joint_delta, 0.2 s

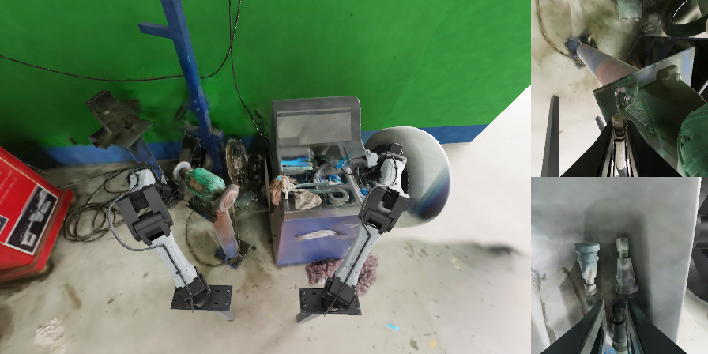R joints -28 139 127 -55 -16 -34, 514 -458 884, 45 6 -89, 15 -99 0, 20. L joints 33 119 91 -57 24 -14, 385 396 869, 30 -30 -91, 66 -62 42, 12. Camera -120 -1 1676, 62 1 -79, 3 -100 0

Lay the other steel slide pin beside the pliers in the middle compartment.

R499503507492492498499 L500500500500500500488
